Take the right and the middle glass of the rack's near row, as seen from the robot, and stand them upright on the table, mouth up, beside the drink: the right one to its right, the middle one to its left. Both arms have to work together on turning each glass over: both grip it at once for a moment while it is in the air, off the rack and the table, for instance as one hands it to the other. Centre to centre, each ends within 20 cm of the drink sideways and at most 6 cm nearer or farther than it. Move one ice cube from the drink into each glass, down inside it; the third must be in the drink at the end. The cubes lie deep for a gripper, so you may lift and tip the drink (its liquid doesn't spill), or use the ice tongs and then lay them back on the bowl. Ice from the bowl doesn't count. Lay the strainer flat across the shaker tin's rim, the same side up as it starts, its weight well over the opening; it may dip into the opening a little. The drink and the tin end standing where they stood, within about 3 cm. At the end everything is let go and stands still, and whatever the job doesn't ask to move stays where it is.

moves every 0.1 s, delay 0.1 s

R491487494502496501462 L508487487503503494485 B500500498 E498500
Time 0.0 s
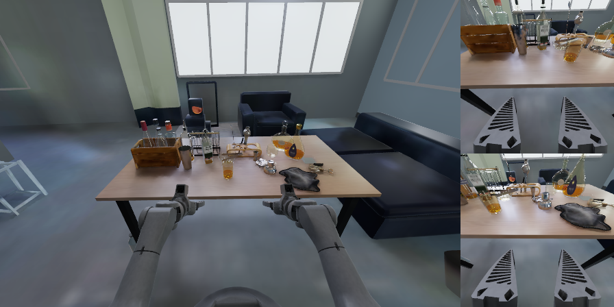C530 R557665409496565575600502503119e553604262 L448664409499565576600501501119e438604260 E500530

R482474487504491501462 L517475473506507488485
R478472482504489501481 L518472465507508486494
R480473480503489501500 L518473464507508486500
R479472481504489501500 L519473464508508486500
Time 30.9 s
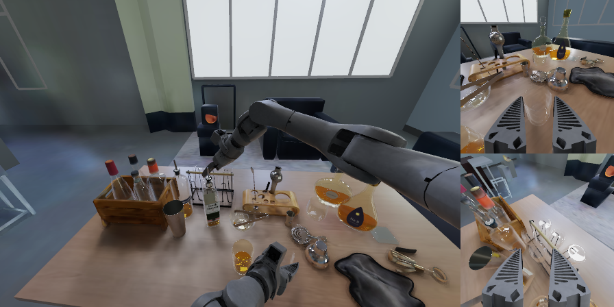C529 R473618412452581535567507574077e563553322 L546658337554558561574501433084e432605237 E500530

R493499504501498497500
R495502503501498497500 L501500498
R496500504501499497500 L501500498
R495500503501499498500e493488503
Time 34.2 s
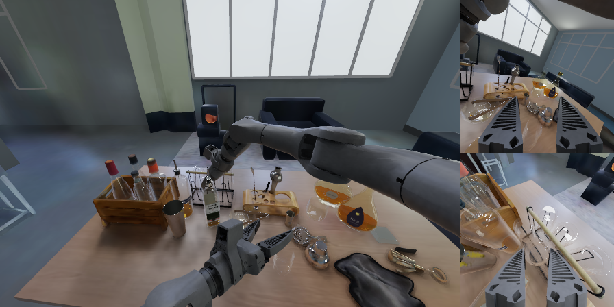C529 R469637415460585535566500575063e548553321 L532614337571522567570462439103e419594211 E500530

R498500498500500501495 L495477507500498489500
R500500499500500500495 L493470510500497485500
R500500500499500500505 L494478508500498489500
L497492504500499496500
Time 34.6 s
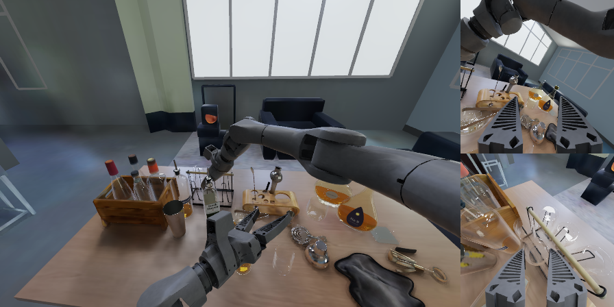C529 R468637415460585535566500575062e549554321 L530603340571510569564450441103e422593208 E500530

L499498501
R501488498
R502477496
R500466497
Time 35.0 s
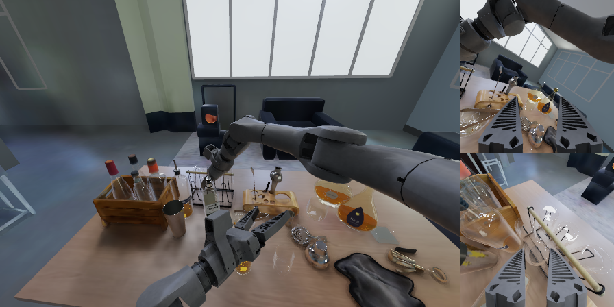C529 R469635414460585534566500575062e549552321 L529602341571508570563448442103e422593208 E500530

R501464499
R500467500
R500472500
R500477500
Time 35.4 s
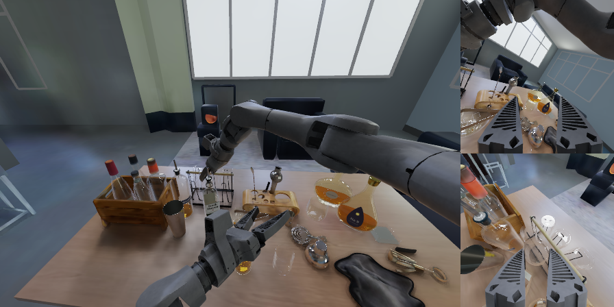C529 R469623413460585534566500575061e552548323 L529602341571508570563448442103e423593208 E500530

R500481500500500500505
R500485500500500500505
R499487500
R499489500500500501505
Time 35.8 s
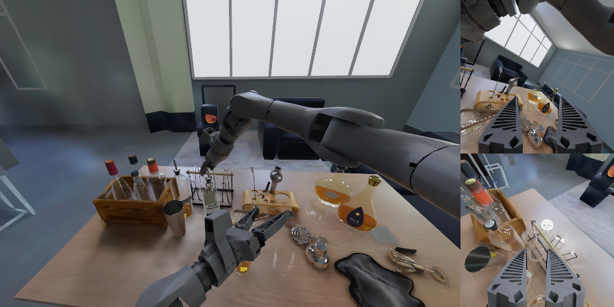C529 R469616413460585535565500576052e552545324 L529602341571508570563448442103e423593208 E500530

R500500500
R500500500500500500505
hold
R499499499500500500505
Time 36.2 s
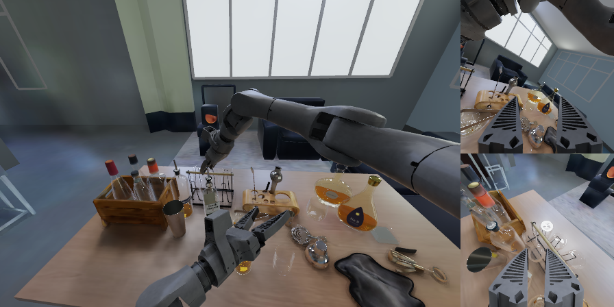C529 R469615413460585535565500576045e553544324 L529602341571508570563448442103e423593208 E500530

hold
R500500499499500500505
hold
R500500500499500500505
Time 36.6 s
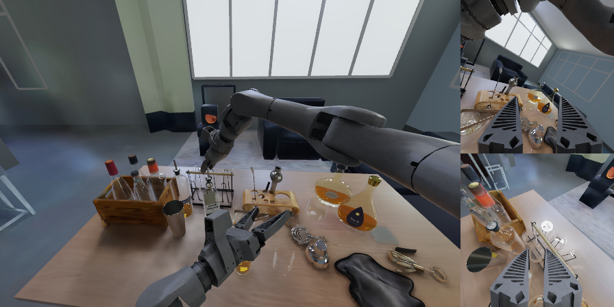C529 R469615413460585535565500576039e553544324 L529602341571508570563448442103e423593208 E500530

hold
R500500500500500500505
hold
R500500500500500500505
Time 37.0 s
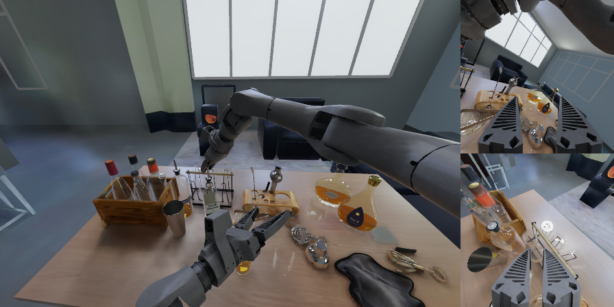C529 R469615413460585535565500576032e552544324 L529602341571508570563448442103e423593208 E500530

hold
R500500500500500500505
hold
R500500500500500500505
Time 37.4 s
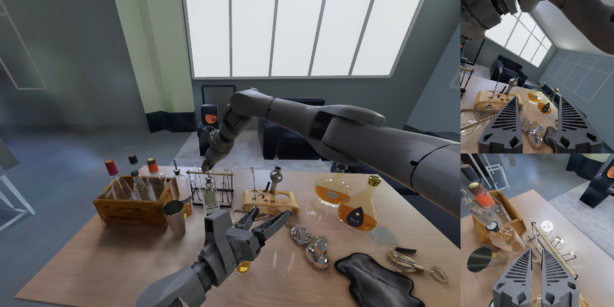C529 R469615413460585535565500576025e552544324 L529602341571508570563448442103e423593208 E500530

hold
R500500500500500500505
hold
R500500500500500500505
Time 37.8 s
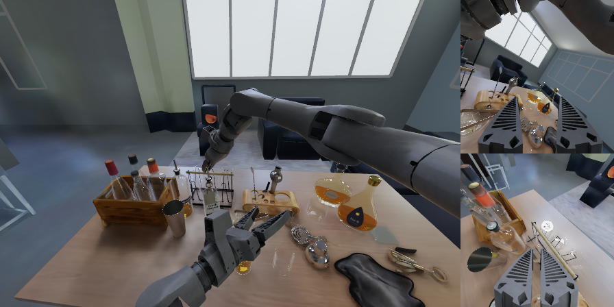C529 R469615413460585534565500576019e552544324 L529602341571508570563448442103e423593208 E500530

hold
R500500500500500500505
hold
R500500500500500500505
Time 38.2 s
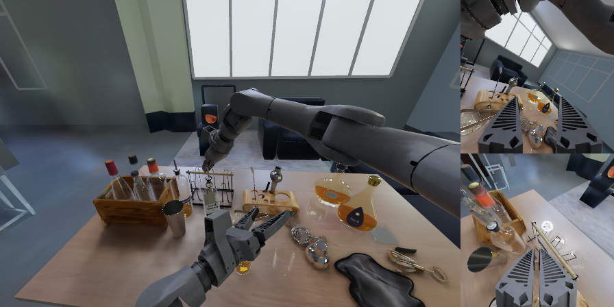C529 R469615413460585534565500576012e552544324 L529602341571508570563448442103e423593208 E500530

hold
R500499500500500500505
hold
R500499500500500500505
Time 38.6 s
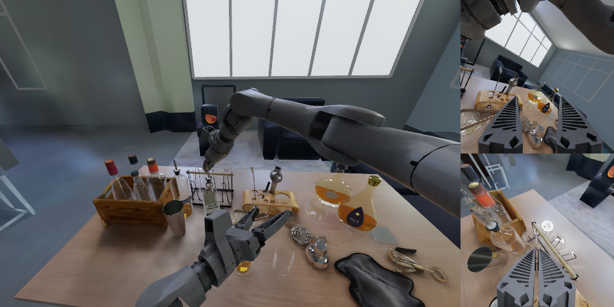C529 R469615413460585534565500576005e552544324 L529602341571508570563448442103e423593208 E500530

hold
R500499500500500500505
hold
R500500500500500500505
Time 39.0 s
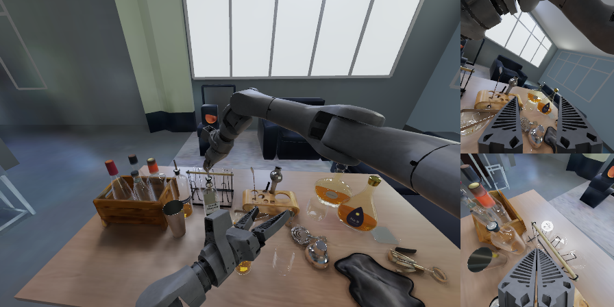C529 R469615413460585534565500576000e552544324 L529602341571508570563448442103e423593208 E500530

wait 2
R501503501500500500540
R503507501500500500540
R502508502500501500540
R502508501500501500540
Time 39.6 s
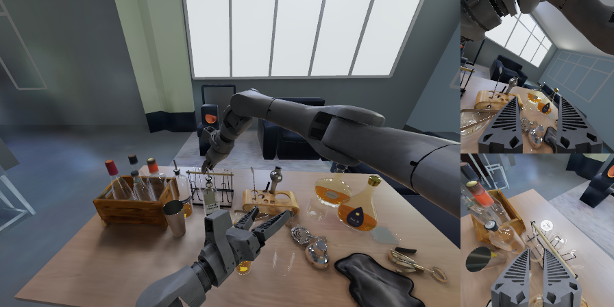C529 R469616413460585534565500576040e552544324 L529602341571508570563448442103e423593208 E500530

R501507501500500500531
R501505501500500501514
R500504501e505499501
R500505500e505498501
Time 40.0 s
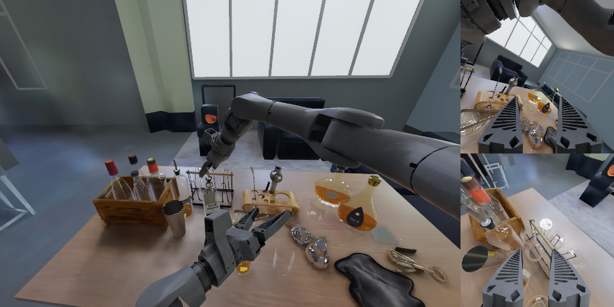C529 R470619413460585534565500576076e553545324 L529602341571508570563448442103e423593208 E500530

R502501504
R501501504
hold
hold
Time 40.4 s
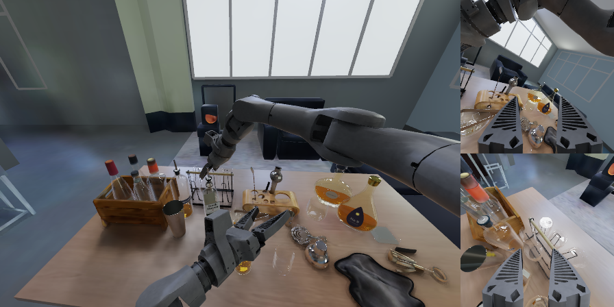C529 R471620414460585534566501575076e554545324 L529602341571508570563448442103e423593208 E500530

hold
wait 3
R496509498501495500500
R491518496501489501500
R490520496501489502500
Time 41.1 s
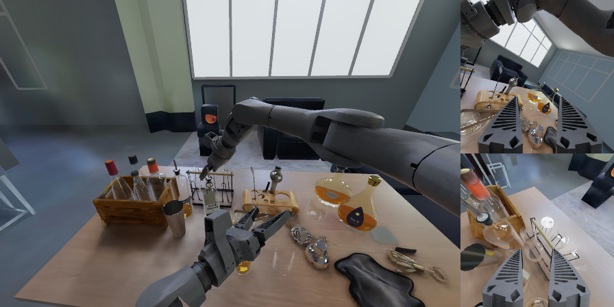C529 R469623413458585533561500579076e554546324 L529602341571508570563448442103e423593208 E500530

R492517499501492502500
R494518498500495501500
R496519498
R497518499
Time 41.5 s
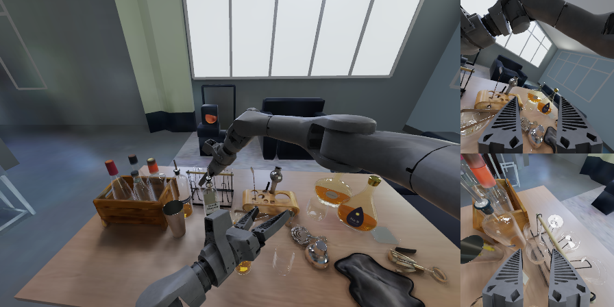C529 R467630413453584529553500585076e553548323 L529602341571508570563448442103e423593208 E500530

R498517500
R497515502
R495513503
R496507501500500501494
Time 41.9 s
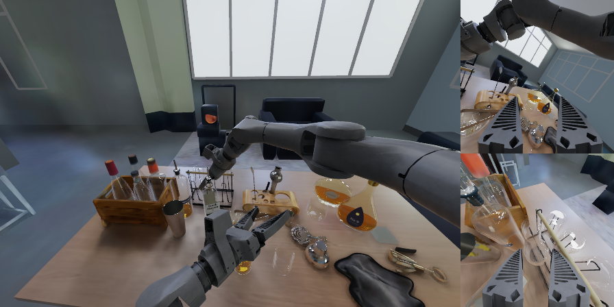C529 R466636414453584529553500585076e550551322 L529602341571508570563448442103e423593208 E500530

R497503498500500501494
R499501499500500500488
R499500499500500500488
R498499499500500500488
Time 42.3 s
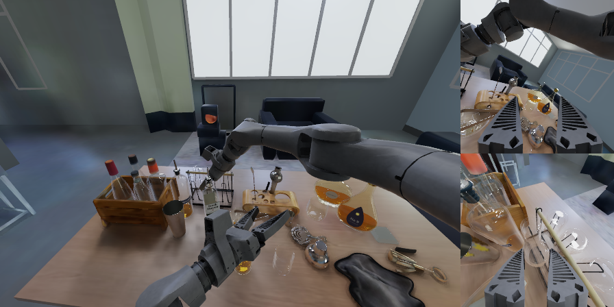C529 R466638414453584529553500585066e548552321 L529602341571508570563448442103e423593208 E500530

R499500499499500500494
R499500499499500501494
R499500499500500500494
R499500499500500500504
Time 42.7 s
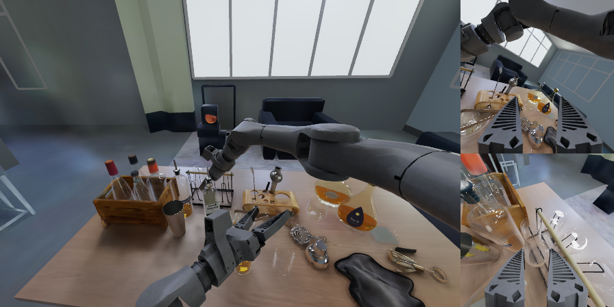C529 R466638414453584529553500585065e548552321 L529602341571508570563448442103e423593208 E500530

hold
hold
hold
hold
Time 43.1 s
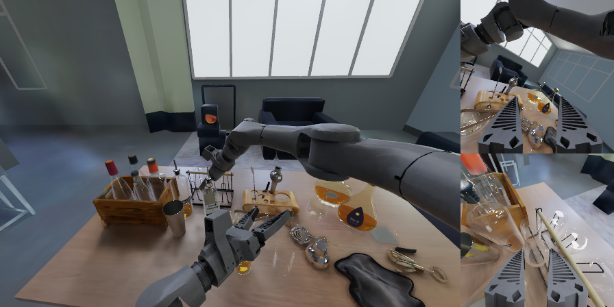C529 R466638414453584529553500585065e548552321 L529602341571508570563448442103e423593208 E500530

R501488498
R503476497
R505460502
R506453504
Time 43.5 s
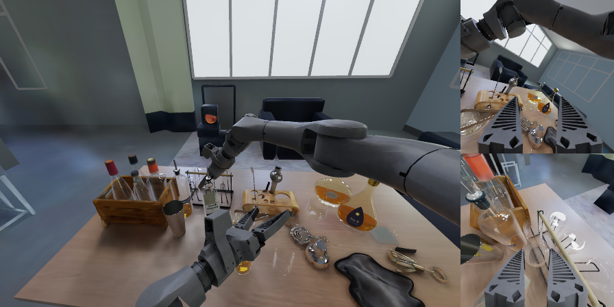C529 R466633412453584528553502585065e551549323 L529602341571508570563448442103e423593208 E500530

R505446505
R506444505
R505464505e503488503
R504485506e500499500
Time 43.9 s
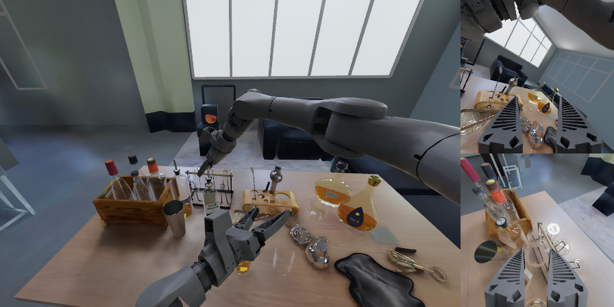C529 R466613412453584528552501585065e555541325 L529602341571508570563448442103e423593208 E500530

R503502501
R503501501
R503500502
R503499503
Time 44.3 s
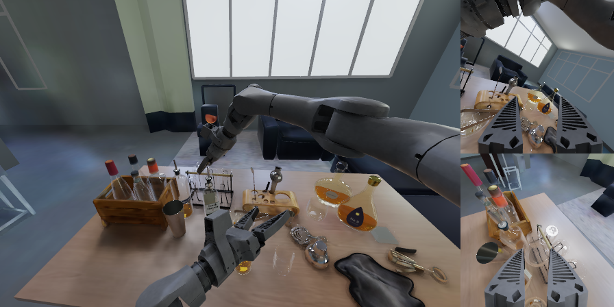C529 R467612412453584528552501585065e554540325 L529602341571508570563448442103e423593208 E500530

R502499503
R501499502
hold
hold
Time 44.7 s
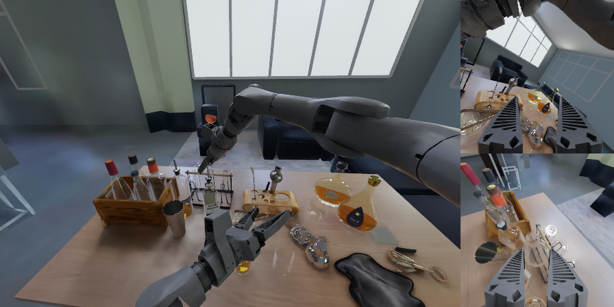C529 R467612413453584528553501585065e556541325 L529602341571508570563448442103e423593208 E500530

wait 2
R513493496497501507500
R525486491494502514500
R524493495496502510500
R524494495496502510500
R524487489494502516500
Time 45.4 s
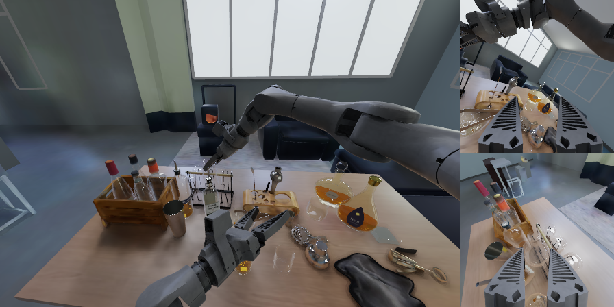C529 R474607410443578525553513584065e569543325 L529602341571508570563448442103e423593208 E500530

R522493494495502511500
R524495494495502510500
R525486490494501515500
R521492495496502510500
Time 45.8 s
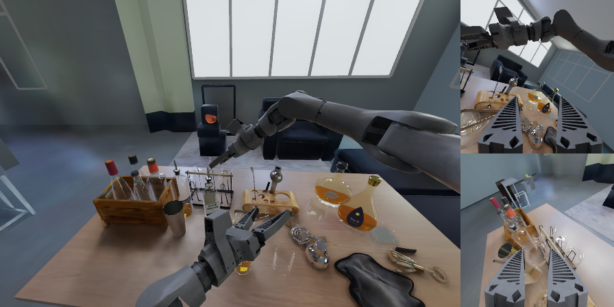C529 R483602407430568520551529581065e582547321 L529602341571508570563448442103e423593208 E500530

R522493494495502510500 L488500507499499493500
R524485489493502516500 L475501515498498486500
R521492495496502511500 L482503511498498490500
R520496493496502510500 L482502511498498489500
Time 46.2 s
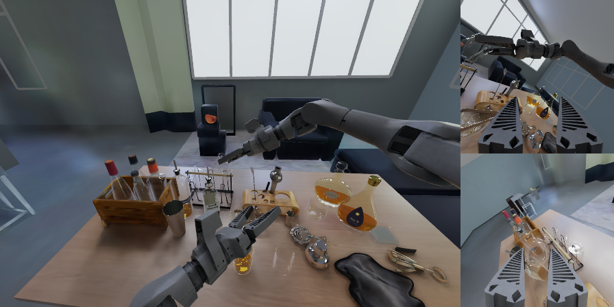C529 R492598405420557518547543577065e592550316 L524602344571501571558441443103e423593207 E500530

R520489488494502515500 L474499516498498484500
R520494487492505517500e520524476 L468502520497497483500
R516500486492506517500e518528473 L469501520497497483500
R510508480492505517500 L470501520498498482500
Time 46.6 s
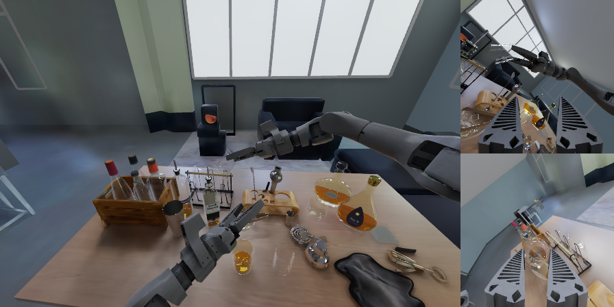C529 R499593401410540518540558571065e599556309 L513602350568489573545428447103e425595208 E500530

R509508481492506517500 L469501520498498482500
R508506482492506517500 L468501521497497483500
R509508482492506517500 L469500521497497483500
R508506482493506517500 L472501520497498483500
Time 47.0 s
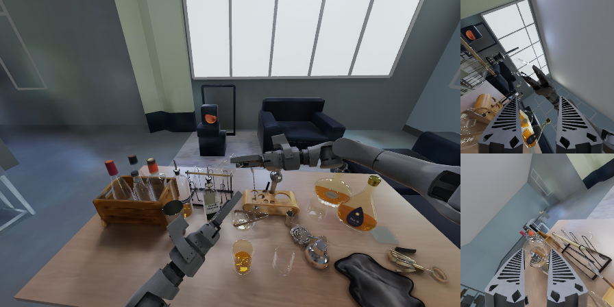C529 R502594394404520522529574561065e605566298 L499603357560475576528418451103e428598213 E500530

R508506482493506517500 L473501520498498483500
R508505482492506517500 L483498520498499487500
R508505482492507517500 L493495522498499490500
R508505482493507517500 L505491523499499494500
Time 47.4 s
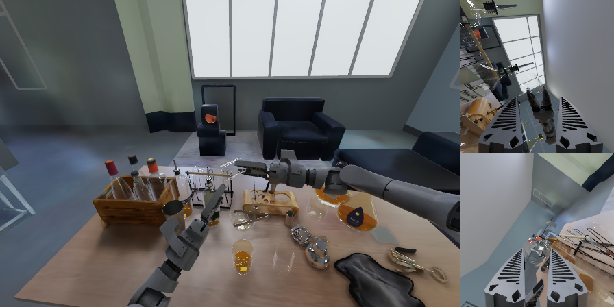C529 R505595388404499530515585551065e609574286 L490603365552465578511412454103e431601219 E500530

R508506481493506517500 L513490524
R508505483493505516500 L517489521
R506504486494505513500 L516491518
R504502489496504511500 L515493515
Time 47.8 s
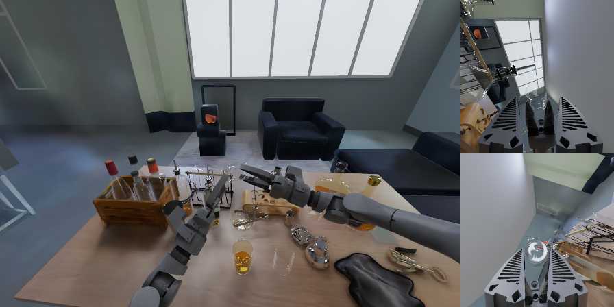C529 R508596382409481538499591541065e610580276 L494599374550464579509412454103e434603226 E500530

R503501493498502506500e496510488 L510496508
R502501498 L508498506
R500504497 L509499507
R499503498 L509498507
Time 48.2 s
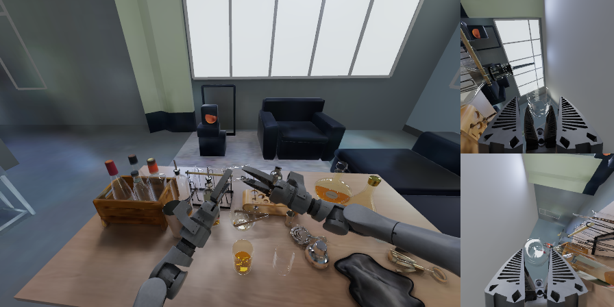C529 R509596380412476541493592539065e609583272 L497597378549464579509412454103e436605229 E500530

L508498506
L507499505
L507499504
L507500503
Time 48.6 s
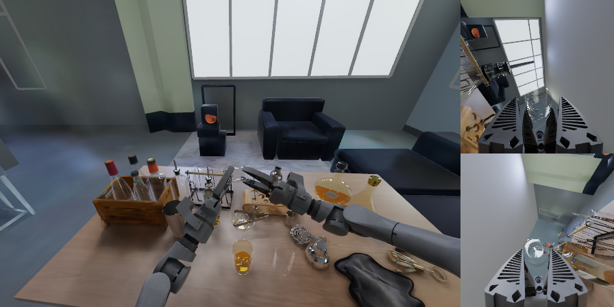C529 R509596380412476541493592539065e609583272 L499596380549464579509412454103e437605231 E500530

L506500503
L506500504
L505500503
L504501501500501500495
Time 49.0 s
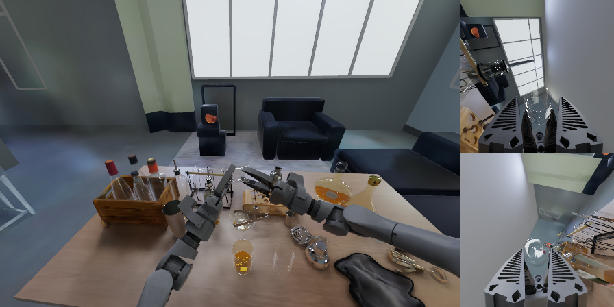C529 R509596380412476541493592539065e609583272 L500595381550464579508412454103e438605233 E500530

L503501500500501500495
L503501500500501500490
L503500499500501500490
L503500499500501500490
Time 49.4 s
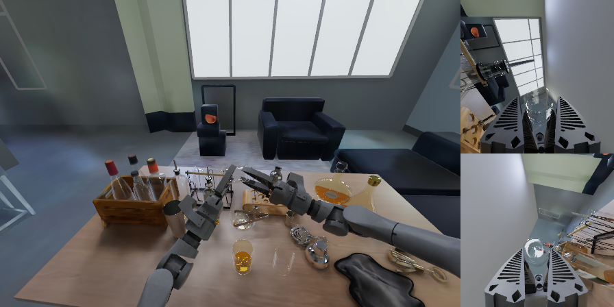C529 R509596380412476541493592539065e609583272 L500595382550464579508412454091e438605233 E500530

L502500499500500500490
L502500500500500500490
L501500500500500500490
L500500500500500500490
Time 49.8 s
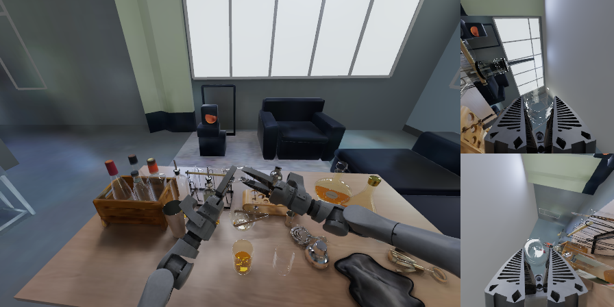C529 R509596380412476541493592539065e609583272 L501595381550463578508412454075e438605233 E500530

L500501500500500501490
L500501500500500501495
L500500500500500500495
L500500500500500500495
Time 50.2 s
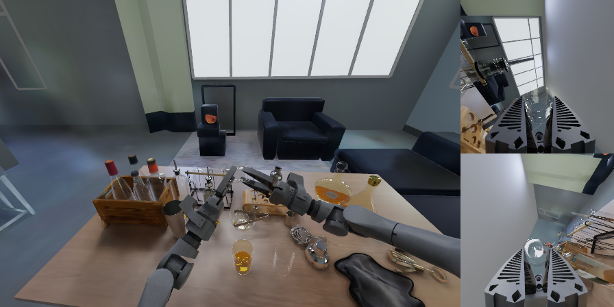C529 R509596380412476541493592539065e609583272 L501595381550463578508412454073e438605233 E500530

L500500500500500500505
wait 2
R500499500500500500535
R500499500500500500535
R500500500500500500521
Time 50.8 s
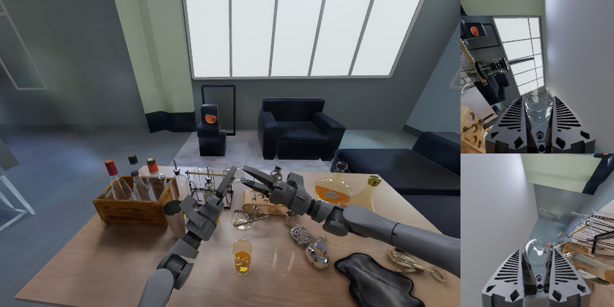C529 R509596380412476541493592539087e609583272 L501596381550464578508412454073e438605233 E500530

hold
hold
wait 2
R506501501 L488503492500500503500
R512501501 L476507483500500506500
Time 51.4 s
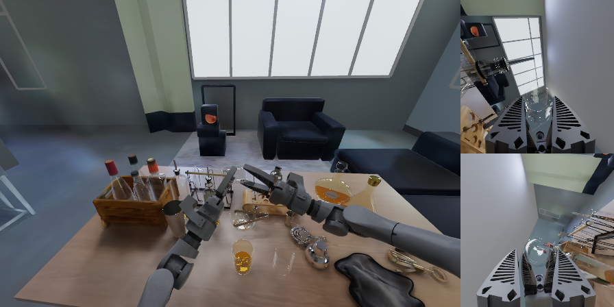C529 R509596380412476541493592539099e609583272 L500596381551464578509412454073e437605233 E500530

R510500501 L479507485500500505500
R508503502502499496500 L485509484500501507500
R509506502504498493500 L482511482500502511500
R509510502507496489500 L485515481500502515500
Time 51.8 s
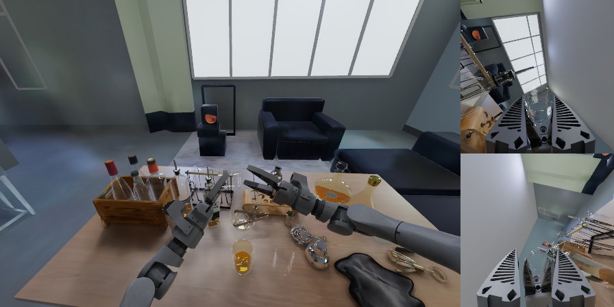C529 R513598380411478540495592540099e610582273 L492599375554469578517413454073e430603227 E500530

R506514502509495487500 L492519483499502518500
R506513504510495486500 L494520484499502519500
R504513504510494485500 L494519485500502519500
R504513504510494485500 L494520485500502519500
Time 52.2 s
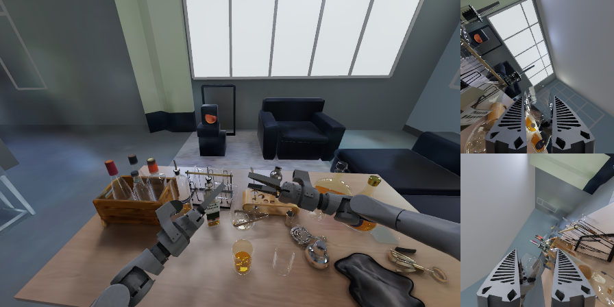C529 R516605380405491531509586551099e610579277 L488606369562484577537419454073e421598221 E500530

R504512505510495485500 L494520485499502519500
R504513504510495485500 L494519485499502519500
R505513505510495485500 L494519484500502519500
R506513505510495485500 L493519484500501518500
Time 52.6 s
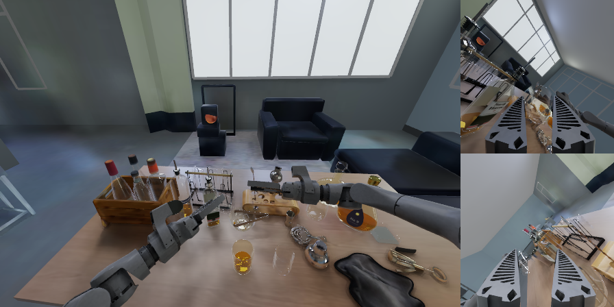C529 R517612380403509523522575563099e610575283 L485613363565502576556431453073e414593216 E500530

R506513505510495485500 L493519485500501518500
R505514504510495485500 L494519485500502519500
R504513504511494485500 L493519485500502519500
R505513504511493485495 L493519485499502519500
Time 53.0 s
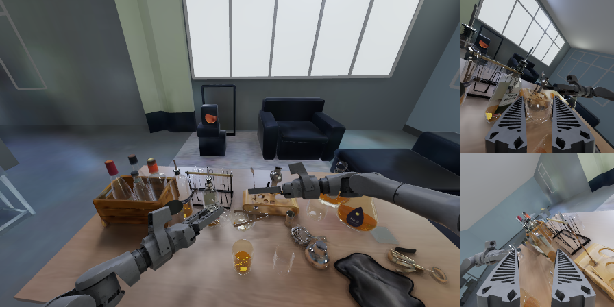C529 R519620381405527518531560574099e611572286 L483621358564519574571448452073e408588212 E500530

R506513504511493486495 L493519485499502519500
R508514503511492488490e496498508 L494519485500502519500
R509516502511491488490e494500508 L493519485500502519500
R509516502511490489490 L494518484500502518500
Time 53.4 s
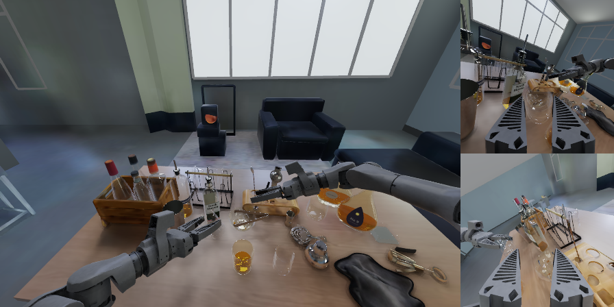C529 R522628381411544513532541585087e610570289 L480629353558536573581468451073e402582210 E500530

R509515502512489489490 L495518484500502518500
R510516502512489489490 L495519484499502518500
R510515502511490490490 L494519485500502518500
R510516502511490489490 L495521488500502515500
